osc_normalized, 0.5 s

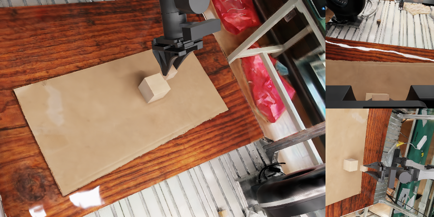R 531 47 160, 76 13 -64, 17 -99 1, 25. Camera 798 -371 753, -24 50 -83, 38 84 39

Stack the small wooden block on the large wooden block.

[-0.010, 0.032, -0.151, -0.006, 0.052, -0.002, 0.96]
